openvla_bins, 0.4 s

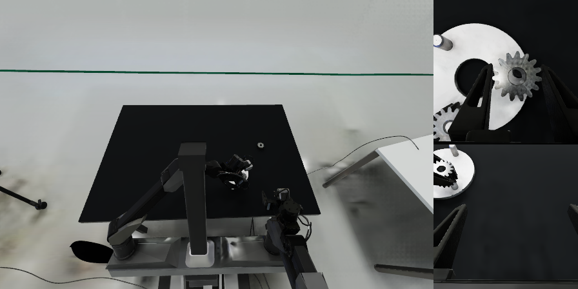R 265 224 820, 0 -48 88, 100 0 0, 94. L 138 171 949, 55 19 81, 45 75 -48, 42. Camera 930, 2 -56 -82

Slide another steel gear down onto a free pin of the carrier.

128 128 128 128 128 128 255 128 132 133 128 129 127 78
